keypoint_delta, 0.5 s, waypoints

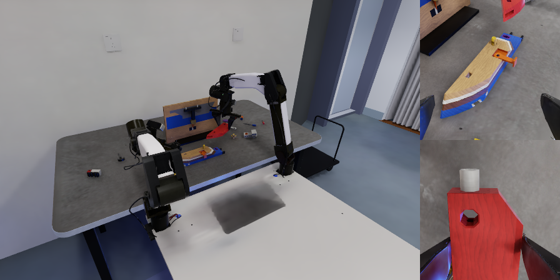R 74 545 1097, -2 100 0, 86 1 -52, 54. L -160 494 814, 44 48 76, 87 0 -50, 88. Camera 666, 0 49 87, 100 0 0

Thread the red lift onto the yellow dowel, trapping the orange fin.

R464509458542501484466499517 L500500500
